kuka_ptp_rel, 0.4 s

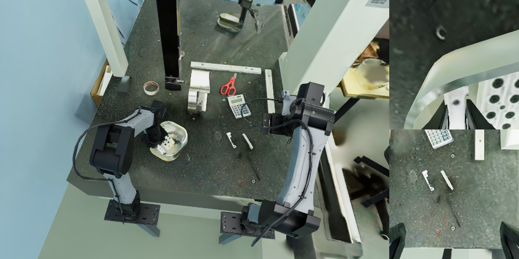R joints -13 77 97 -83 -7 -12, 278 -274 305, 46 2 -89, 1 -100 -2, 98. L joints -8 101 63 -51 0 -56, 298 185 38, 1 0 -100, 73 -68 1, 19. Camera -147 -13 932, 52 3 -85, 10 -99 2

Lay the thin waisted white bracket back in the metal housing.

R: GRIP(57.9)
L: PTP_REL {A1 -0.01, A2 -0.13, A3 -0.05, A4 0.05, A5 -0.13, A6 0.19}
L: GRIP(31.4)
